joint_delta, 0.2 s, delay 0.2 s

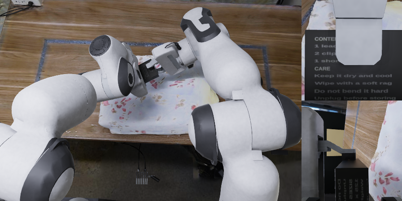R joints 18 27 -13 -111 68 92 -5, 524 -14 220, -34 86 -37, 13 -35 -93, 51. L joints 2 8 -24 -136 -32 155 120, 505 36 203, 14 -35 -93, -93 -37 0, 69. Camera 59 -17 1115, 35 1 -93, 3 -100 1

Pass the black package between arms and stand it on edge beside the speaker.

R499500501500500500497495 L500500500500500500500495
